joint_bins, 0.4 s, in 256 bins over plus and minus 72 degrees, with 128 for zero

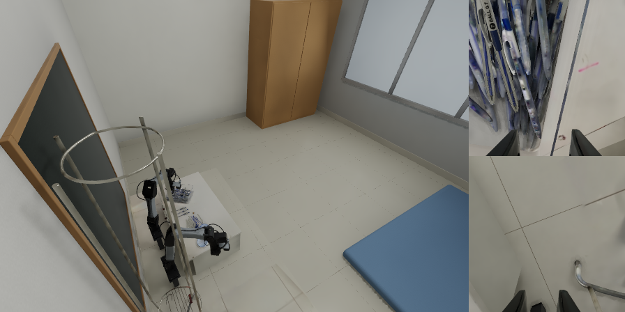R joints -29 100 91 -72 0 -4, 313 -363 453, 14 -8 -99, -42 -91 1, 19. L joints 43 102 88 -74 6 73, 256 402 423, 8 -7 -99, -51 -86 2, 29. Camera -22 -1112 1944, 42 67 -61, 84 -54 0

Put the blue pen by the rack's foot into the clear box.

128 128 128 128 128 128 47 129 127 128 128 128 129 79
